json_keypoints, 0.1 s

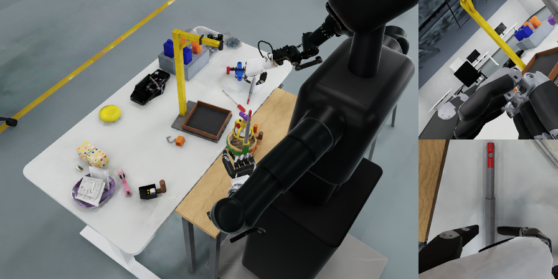R 469 -285 41, 2 2 -100, 90 43 3, 23, tips -15 122 191, -16 172 200, -26 128 150, -48 134 143, -69 139 137. L 261 187 181, 97 -22 7, -11 -70 -70, 27, tips 57 132 192, 60 181 201, 60 135 146, 80 139 136, 101 145 128. Camera -145 775 1143, 40 -48 -78, -77 -64 0
{"right": {"points": [467.3, -288.2, 160.9, 449.9, -294.4, 40.4, 488.7, -276.1, 41.5], "thumb": [-14.7, 121.8, 191.4], "index": [-16.2, 172.3, 200.2], "middle": [-26.3, 127.5, 149.7], "ring": [-47.7, 133.9, 143.5], "little": [-68.8, 139.3, 137.3]}, "left": {"points": [144.3, 214.0, 173.1, 258.4, 170.8, 165.1, 263.6, 203.6, 197.8], "thumb": [57.4, 131.8, 191.6], "index": [60.1, 181.2, 201.0], "middle": [59.8, 135.4, 146.1], "ring": [79.7, 139.3, 136.2], "little": [100.6, 144.6, 128.3]}}

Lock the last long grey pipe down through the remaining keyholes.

{"right": {"points": [468.6, -289.0, 156.9, 448.5, -297.6, 36.4, 492.4, -276.9, 37.4], "thumb": [-14.7, 122.7, 191.2], "index": [-16.2, 171.5, 200.0]}, "left": {"points": [144.3, 214.0, 173.1, 258.2, 169.6, 164.0, 263.8, 204.8, 199.0], "thumb": [57.4, 132.6, 191.4]}}
